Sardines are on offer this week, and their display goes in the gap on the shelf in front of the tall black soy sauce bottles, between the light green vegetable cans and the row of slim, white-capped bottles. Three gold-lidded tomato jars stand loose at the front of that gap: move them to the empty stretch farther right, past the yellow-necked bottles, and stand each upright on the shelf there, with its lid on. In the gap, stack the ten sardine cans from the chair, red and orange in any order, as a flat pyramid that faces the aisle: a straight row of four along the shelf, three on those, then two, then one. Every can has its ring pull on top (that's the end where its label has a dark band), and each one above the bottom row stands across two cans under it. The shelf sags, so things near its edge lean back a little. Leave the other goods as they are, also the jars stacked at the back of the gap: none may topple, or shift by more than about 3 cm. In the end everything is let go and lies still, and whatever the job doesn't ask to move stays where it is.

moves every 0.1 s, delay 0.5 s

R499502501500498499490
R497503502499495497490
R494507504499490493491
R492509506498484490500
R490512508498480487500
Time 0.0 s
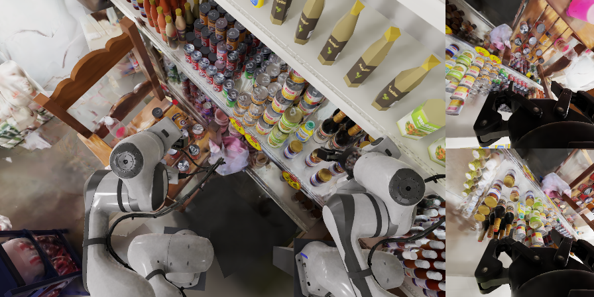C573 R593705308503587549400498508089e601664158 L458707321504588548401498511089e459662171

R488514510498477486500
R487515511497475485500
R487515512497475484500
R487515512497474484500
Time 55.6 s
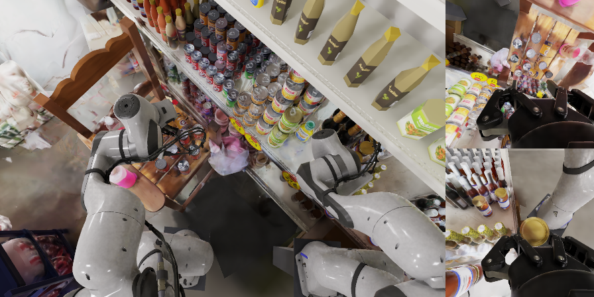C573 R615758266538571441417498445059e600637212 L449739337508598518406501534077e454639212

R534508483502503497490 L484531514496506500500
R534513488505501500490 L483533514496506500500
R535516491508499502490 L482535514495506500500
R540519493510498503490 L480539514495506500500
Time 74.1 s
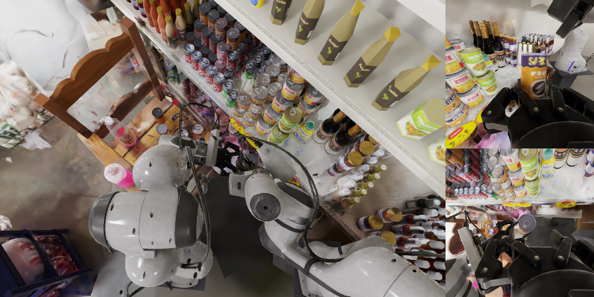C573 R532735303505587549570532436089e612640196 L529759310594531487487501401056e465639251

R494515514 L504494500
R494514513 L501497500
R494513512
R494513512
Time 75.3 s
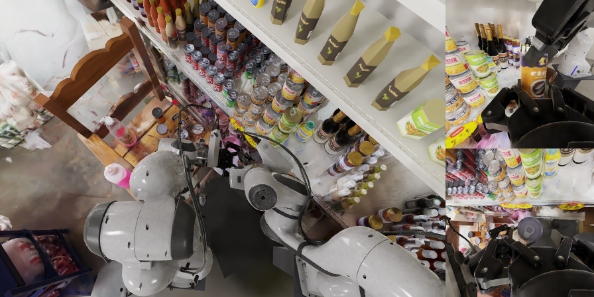C573 R533746310506587549570531436089e604637204 L530756311595530492492500400056e464638247

R496503505
R497501503501500500460
R498499502501500500460
R499498501500500500460
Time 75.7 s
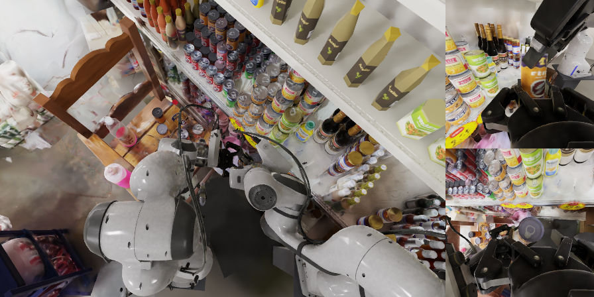C573 R532747311505587550570532436089e603637205 L530756310595530492491500400056e464638247

R500498500500500500460
R501499500500500500460
R501499499500500500460
R501499499500500500460
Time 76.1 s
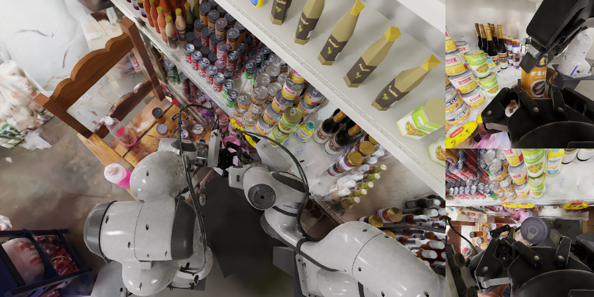C573 R531748312504586550570534437081e602637207 L530756310595530492491500400056e464638247

R501499499500500500460
hold
hold
hold
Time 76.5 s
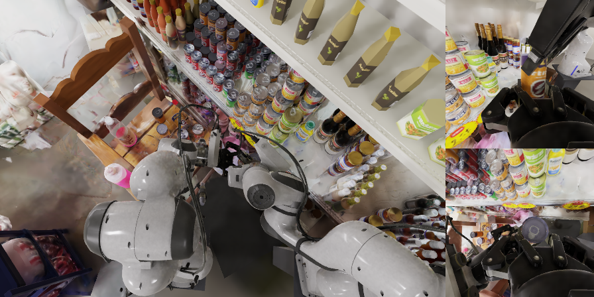C573 R531748312504586551570534437056e602637207 L530756311595530492492500400056e464638247

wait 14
L499500500500500500521
L499501500500500500521
L499501500500500500520
L499500500500500500512
R503502502
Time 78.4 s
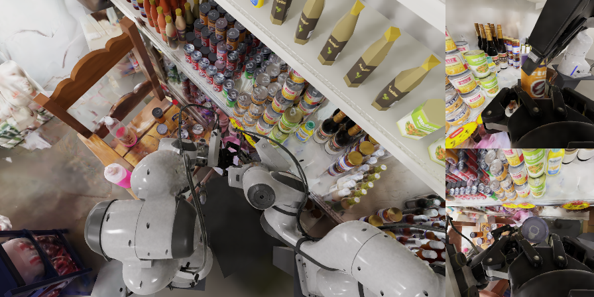C573 R531748312504586550569534436056e602637207 L530756311595530492491500400056e464638247

R503503503
R503503503 L499498499
R502502503 L499498499
R501502503 L500498499
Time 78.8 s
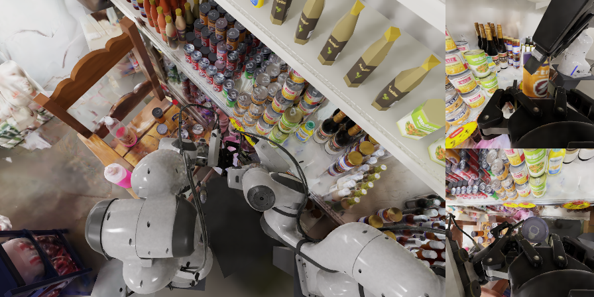C573 R530747311503586551570535437056e602637206 L530756311595530491491499400076e464638248

R501502502 L500498498
R500502502 L500498498
R500502502 L500498498
R500501502 L493496499
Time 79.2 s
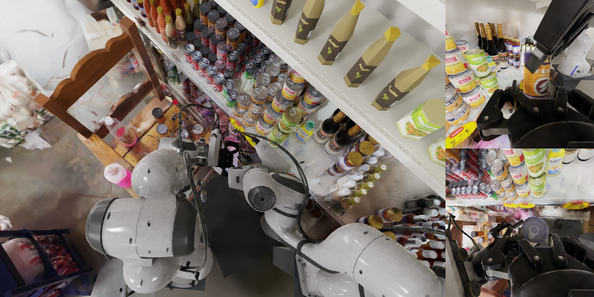C573 R531747311504586551570534437056e603637206 L530756311595530492491499400076e464638248

L486494500
R501493501 L472490501
R503487500 L461486503
R504484500 L463486504
R515486499500504499490 L463488511501501503500
R525490496499507498490 L464492517501504506500
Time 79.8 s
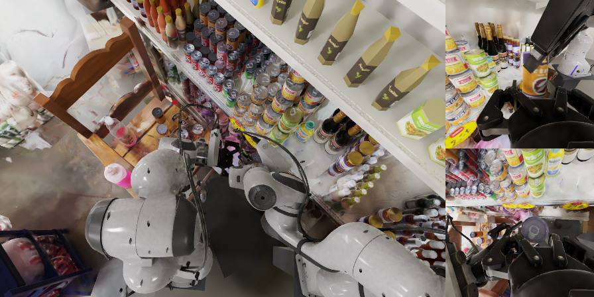C573 R532748312504586550570534437056e603637206 L529756311595530491491500400076e464638247

R531494494498509497490 L462494522501506508500
R537503492497511496490 L462497528501507510500
R541511491497513495490 L463501531501508511500
R544517491497514495490 L465506533501509512500
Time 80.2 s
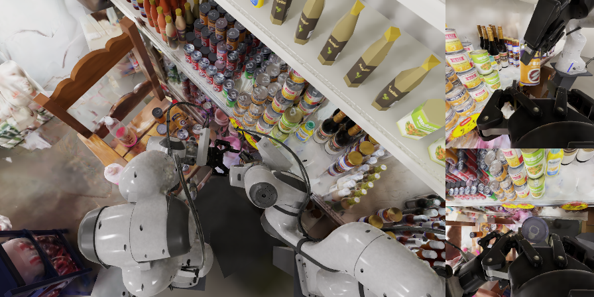C573 R533746312505587549569533436056e603637206 L518753312595530492490502400076e461638246

R535514493498512497490 L474507526499507509500
R536515494498513497490 L475510527499507509500
R538516494498515497490 L473511528500508510500
R542520494498517496490 L469512532501509512500
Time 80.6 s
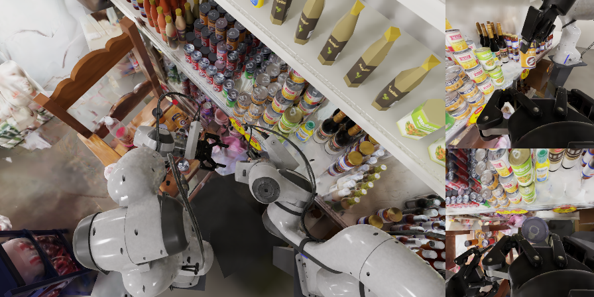C573 R543747312514588545564527428056e604638204 L506751318591540487483507402076e460638246

R533516495499514497490 L475509527500507509500
R533518495498514496490 L475511528500507509500
R535519496498515496490 L474514529500507510500
R540521496498516495490 L470516532501509512500
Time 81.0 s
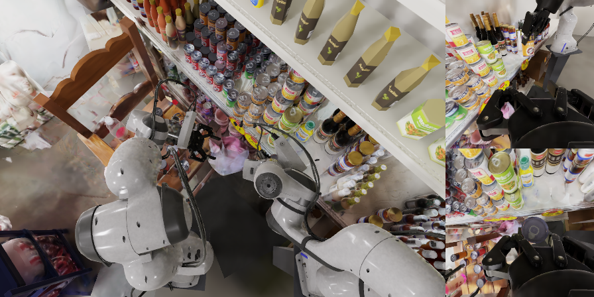C573 R553752311522589540558521421056e604638204 L499752324586548483476508403076e460639250

R533517498499513496490 L477514527500507510500
R535518498499513495490 L477516528501507510500
R537518497499514494490 L476519529501508510500
R542520497498516493490 L473522532502509512500
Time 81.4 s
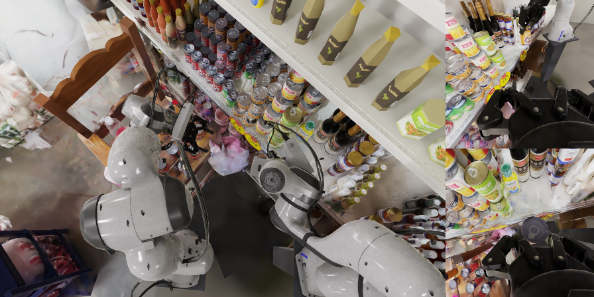C573 R565758309532589532546514413056e602637205 L490755332578558478467509406076e460641256

R534516498499513494490 L479519528502507510500
R535517499499513494490 L479523530503508510500
R537518498499514494490 L478526532504509511500
R542519498499515493490 L476530535505510512500
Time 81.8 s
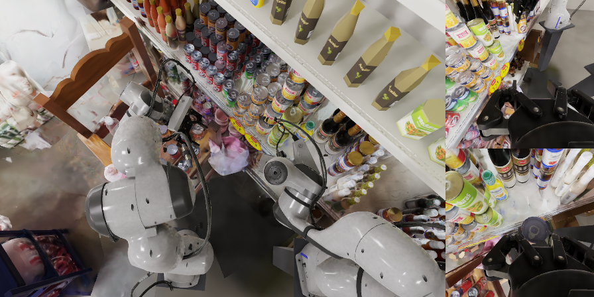C573 R574763307538589524537509407056e601637209 L483757338571566474460508409076e461643262

R534515500499512494490 L482526530504508510500
R535516500499513494490 L484529531504509510500
R537517500499514493490 L484531532504509511500
R542518500498515492490 L482535535505510513500
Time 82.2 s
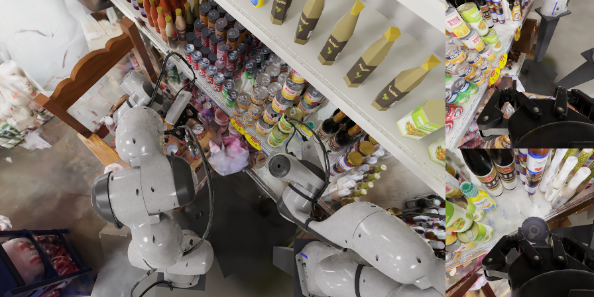C573 R586769305545588513523503403056e599636215 L476762346561574471452506413076e462646269

R533515502499512493490 L487529530504509510500
R532517503499510494490 L487532531504509511500
R531518504500509494490 L486534533505510512500
R535519504500509494490 L483538537505511513500
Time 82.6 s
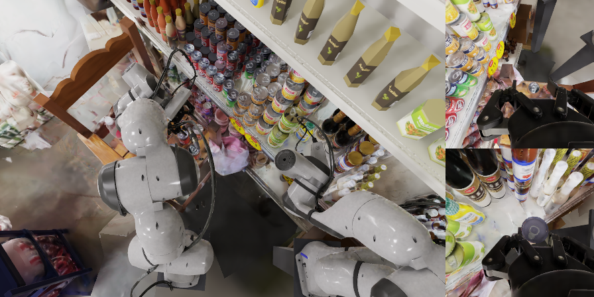C573 R595774304550587505512498401056e598636221 L470767352553579470445504416076e462649275

R527515505501507495490 L489530530504509510500
R522515506502505496490 L488532531504509510500
R517516507503503497490 L486534533505509511500
R516518507503501497490 L483537536505510513500
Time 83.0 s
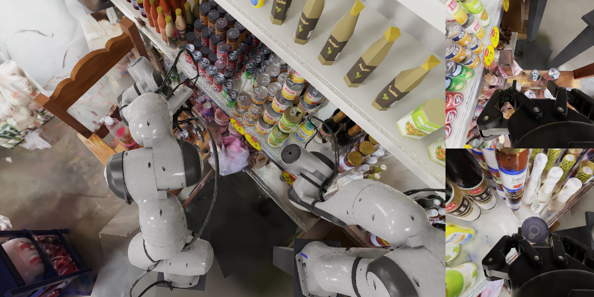C573 R605779302553584495501494400056e598637229 L464774359542586469438502421076e464654281

R511515506503501498490 L488530529504508510500
R506515506504501499490 L489532529504508510500
R503515505504500500490 L487535531504509510500
R502515505504500500490 L486537532505510511500
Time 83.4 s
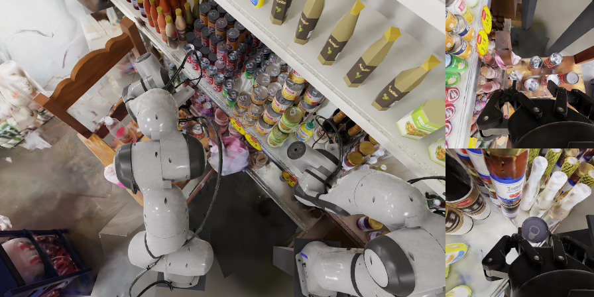C573 R613784302556582490494492401056e599638236 L459782367530590470432498427076e465659287

R501513505504500500490 L489533527504508509500
R501509505504500500490 L494533520502506507500
R500506506504500500490 L497531515502504505500
R500504506504500500490 L499529512502503504500
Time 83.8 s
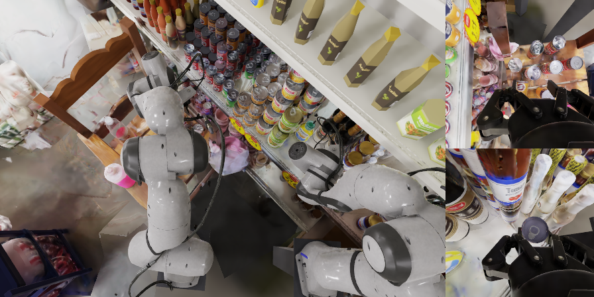C573 R617787302557581489493491401056e600639241 L454789374519594472427494432076e467665293

R500503506504500500490 L500527510501503503500
R500503505504500500490 L501524509501502503500
R500502504504500500490 L502520509501502502500
R500502502 L502519509502502502500
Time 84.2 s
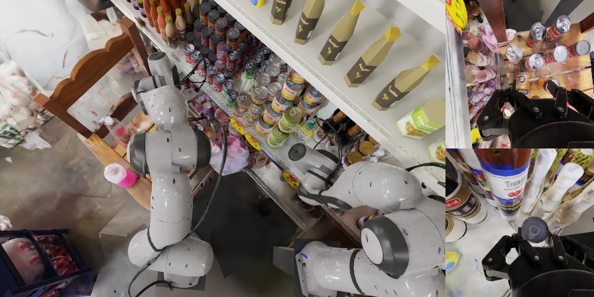C573 R617790302557581489494491401056e600640244 L450798380510596474423491437076e468671298

L503517508502502502500
L503517507
R500500498 L504517507
R500500498 L504515507
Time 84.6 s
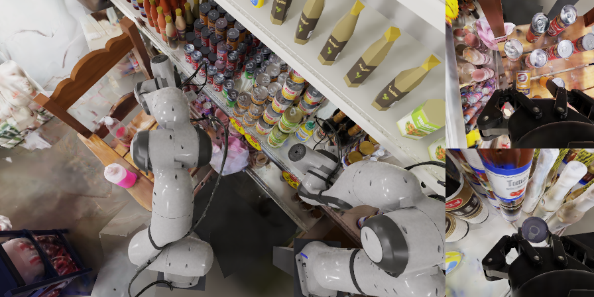C573 R618791303557581491494493400056e600640244 L449803381508596474423489437076e469675300

R500500498 L505512507
R500499498 L505510506
L505508506
L505508506
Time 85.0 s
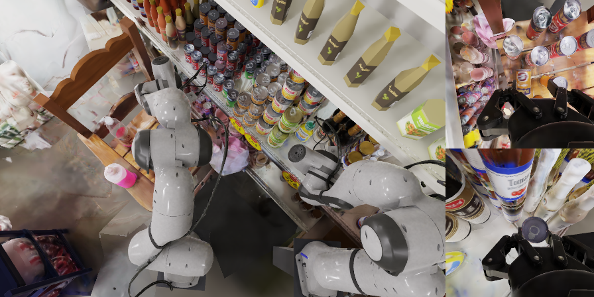C573 R617791304557581492493495400056e600640245 L449806381507596474422489438076e469677301

L505507505
L504505503
L502503502
hold
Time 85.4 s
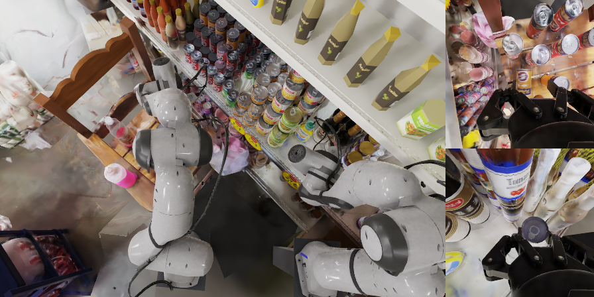C573 R617791303557582492494495400056e600640245 L449808382506596474422489438076e469678302

hold
hold
hold
hold
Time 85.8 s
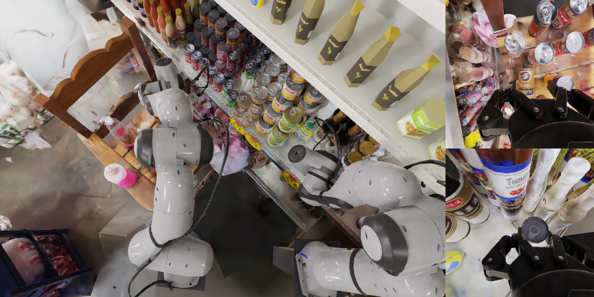C573 R617791303557582492494495400056e600640245 L450810383506597475421489439076e470679302

hold
hold
hold
hold
hold
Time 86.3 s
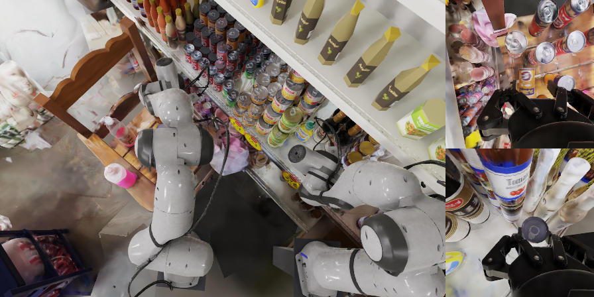C573 R617791303557582492494495400056e600640244 L450810383505597475421489439076e470679302

hold
hold
hold
R499501500499500500517 L502510497
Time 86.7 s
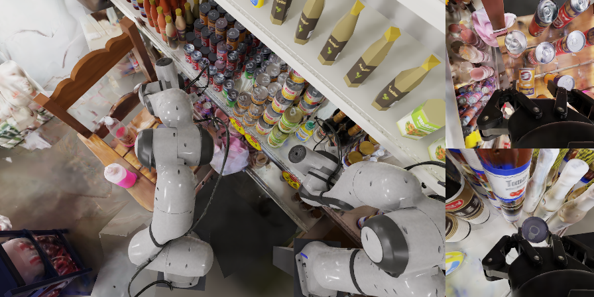C573 R618791303557582492494495400056e600640244 L450810383505597475421489439076e470679302

R499501500499500500517 L502521496
R494495500499500500517 L502535495
R489489500500500500510 L503547495
R488488500 L504542496
R481479499 L504539496
R475471497 L504534498
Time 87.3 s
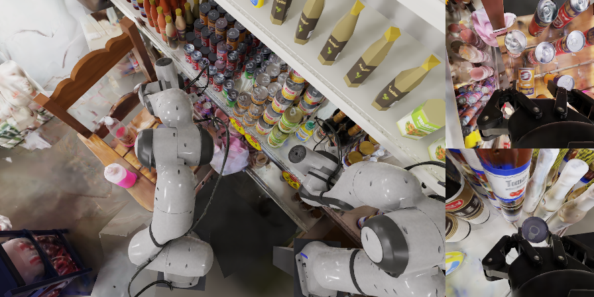C573 R618791303557582492494495400059e600640244 L450810383505597475422489439076e470680303

R477472496 L503525500
R473469496499496499518 L503521501
R469468496500493501517 L503519501
R466467495500492502515 L504518501
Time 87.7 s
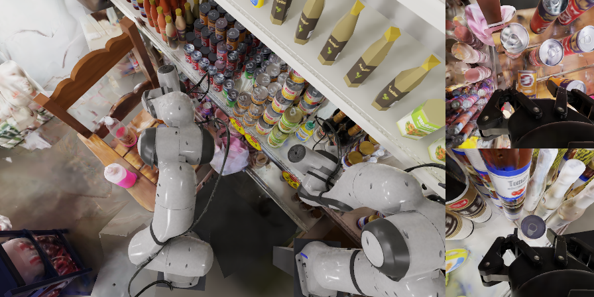C573 R615789304556582494493497400072e600639242 L450821381505597474422488438076e470685305

R464466492500489503505 L504515502
R463466490501488503500 L504511503
R462467489501486504500 L503507504
R471473489501489503500 L503505505
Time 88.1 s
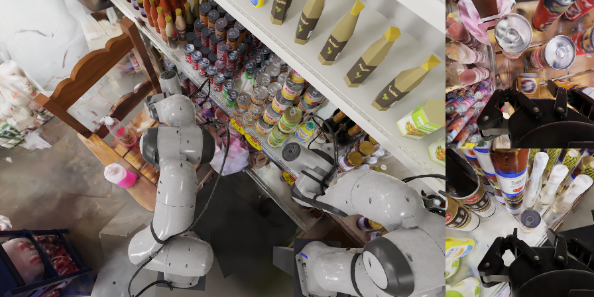C573 R608782305556583495495498400079e598638234 L450828379505597474422487438076e470688306

R471474489501489503500 L503504505
R470474490501488504500 L502504504
R464472490501487504500 L501504502
R470477491501489504500 L500503501
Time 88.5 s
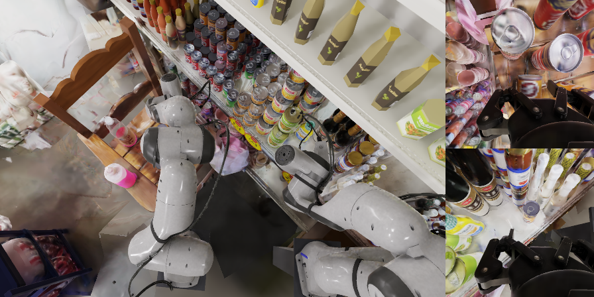C573 R595772305551586505507502400089e598636221 L450831378504597474423487438076e470690307

R469476491501488504500
R468475490501487504500
R463473491501486505500
R469478491501489504500
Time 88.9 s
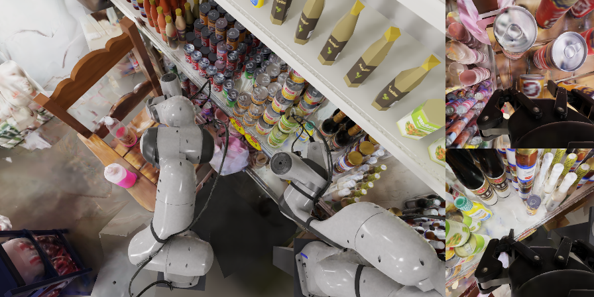C573 R587765304547587513517505402089e600637211 L451831379506597475422489438076e470690307

R468478492501488504500
R466477492501488505500
R461475492501486505500
R466479494500488505500
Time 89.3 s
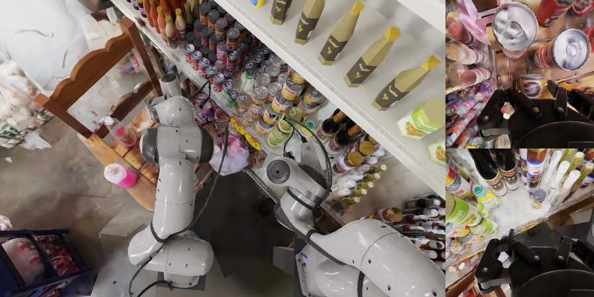C573 R577758304541589522529510405089e603638203 L451832380506597475422489439076e469691307

R464478496501487505500
R461477497501487506500
R456474497501485507500
R463479497501488506500
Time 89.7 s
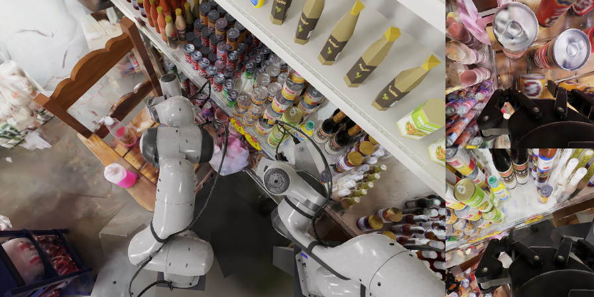C573 R567751303534589529539515409089e608640196 L451832380506597475422489439076e469691307

R462478498501487506500 L500499499499500500460
R461477498501487506500 L500499499499500500460
R456475498501485506500 L500499499499500500460
R463479498500488505500 L500499499499500500460
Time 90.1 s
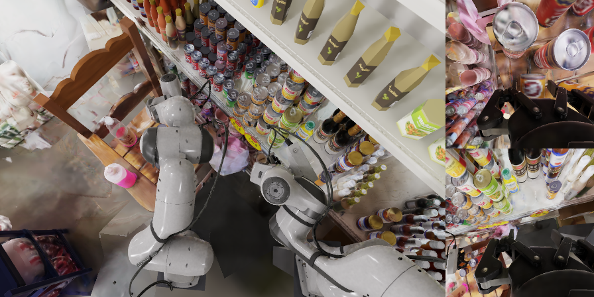C573 R558744302525590536549520415089e612641192 L451832380506597475422489439076e469691307

R460487503500487506500 L500499499499500500460
R456495509500485507500 L500499499499500500460
R460500510499486506500 L500499499499500500460
R471504507498491503500 L500492499
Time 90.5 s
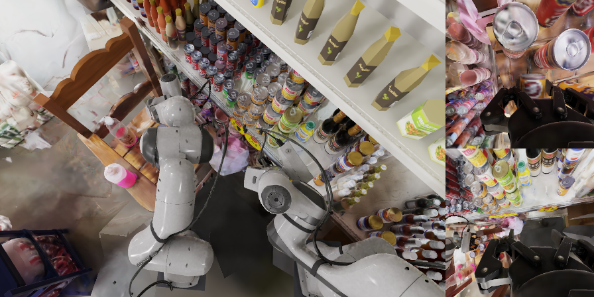C573 R548737301516589543558527423089e615642190 L451832380506597475422489439059e469691307

R481506504497495501500 L500486499
R486506503497497500500 L500475500
R488505503497498500500 L499467500
R489504502497498500500 L498463500
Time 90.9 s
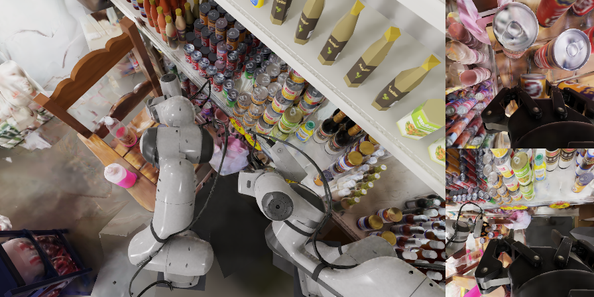C573 R537731302504588548566534433089e616643190 L451832380506597475422489439056e469691307

R490504502497498500500 L497468497
R491504502497498500500 L497472495
R494504502 L497477492
R496502501 L497480491
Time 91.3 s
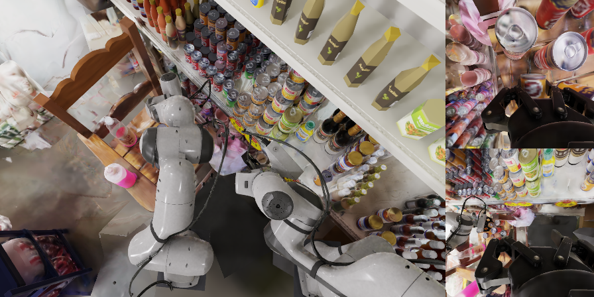C573 R534731303500587549568535436089e616642192 L451830380507596475422489439056e469690307

R498501500 L497481491500501503490
L496482491500501503490
R501499498 L496481491499501503490
R502499498 L496481491499501503490
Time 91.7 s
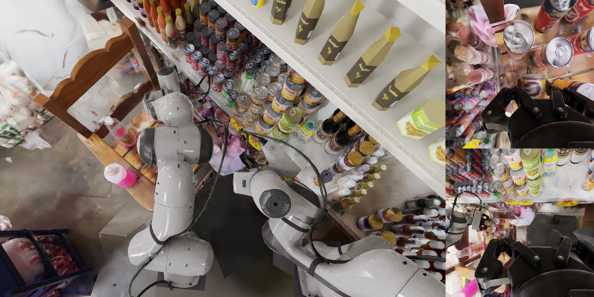C573 R532732304500588547570534437089e615641194 L452822382508597475422491438056e469686305

R502499499 L495483492499501504490
R502499499 L495486492500501504490
R502499499 L495489492500501504490
R502499499 L496491491499501504490
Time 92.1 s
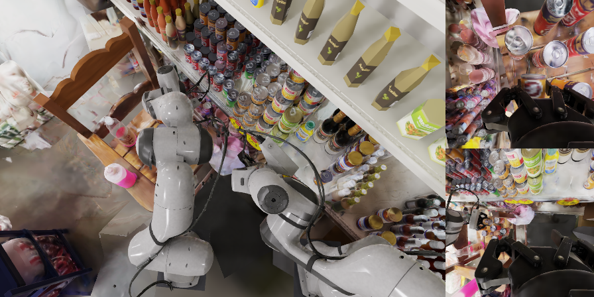C573 R531732304499589546570533436089e614640196 L452819382509597476422491438056e469684305

R502499499 L495492492499501504490
R502499499 L495492493500501504490
R502500499 L497492494
R502500499 L498494496
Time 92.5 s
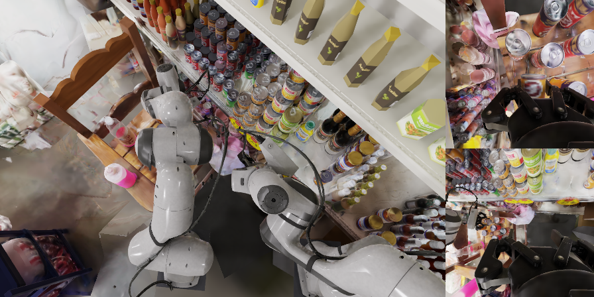C573 R531732304499589546570533436089e614640196 L452817381509597475422491438056e469682304

R502501499 L499497499
R502501499
R502501499 L499502502
L499503502
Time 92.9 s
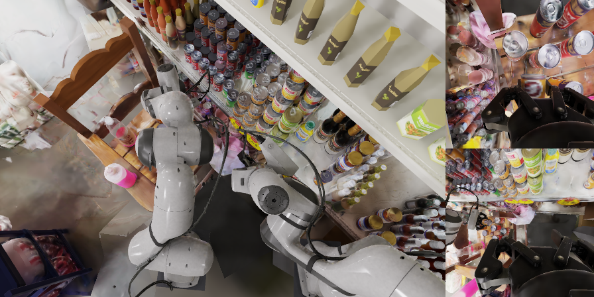C573 R531732304499589546570534437089e614640196 L451816380507596475421489440056e470681303

L500502502
L500502502
L500501502
L500501502
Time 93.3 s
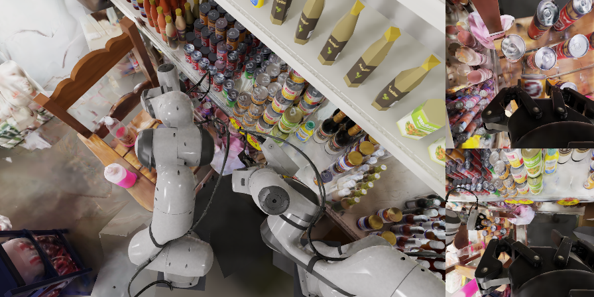C573 R531732304499589546570534437089e614640195 L451814379505597475422488439056e470679302

L500501502
L500501502
L500501502
L504496498502504498490
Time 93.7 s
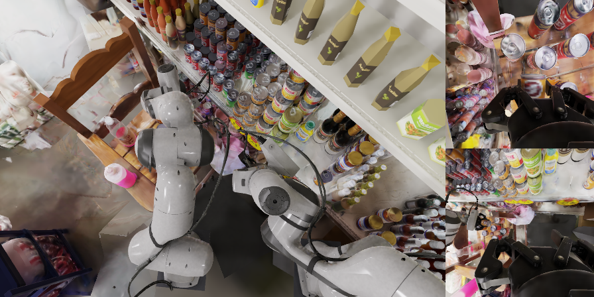C573 R531732304499589546570534437089e614640195 L451814379505597475422488439056e470679302

L507491494504507496490
L513482486507514494490
L518473478510519492490
L522465471512522490490
L523460466512524489490
L524458463513525488490
L523458463513525488490
L523459464514524487490
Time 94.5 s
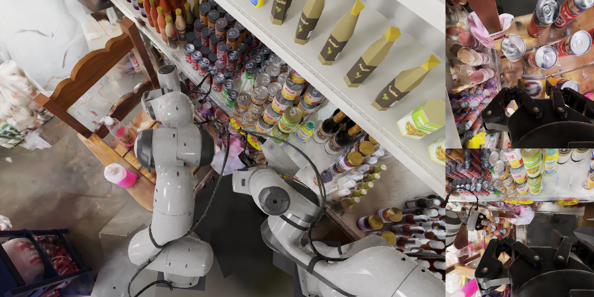C573 R531732304499589546570534437089e614640195 L452813379505598480416494446056e470674299

L523460464514524487490
L522460465514524487490
L522460466514524488490
L521460467515523488490
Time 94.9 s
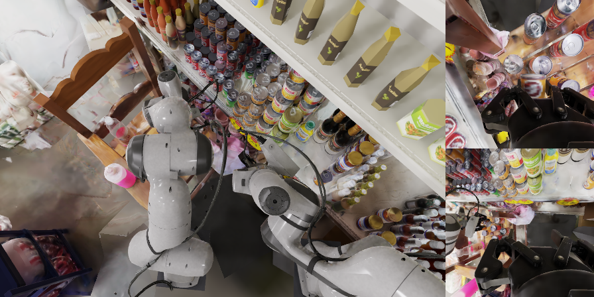C573 R531732304499589546570534437089e614640195 L459803373509599490406506467056e469662290

L521460468515523488490
L521461469515523489490
L521461469515523489490
L521461470516523489490
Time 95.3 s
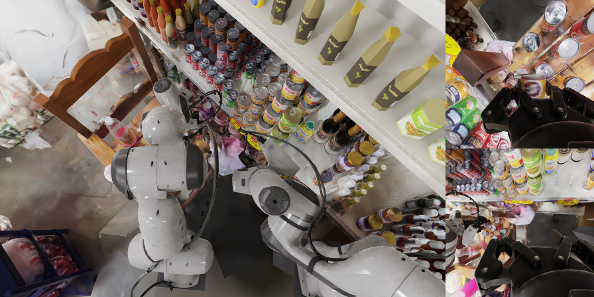C573 R531732304499589546570534437089e614640195 L464795366517598498402517489056e466653280

L521461470516524489490
L522461470515524489490
L524460469515524488490
L527462470515524488490
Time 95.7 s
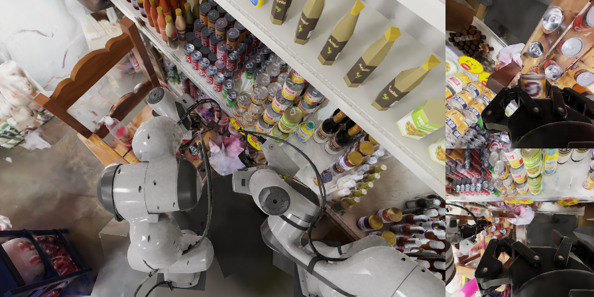C573 R531732304499589546570534437089e614640195 L470785358528596505405527514056e464645267

L529464470515524488490
L532467469515524488490
L535470469515523488490
L540473469515523487490
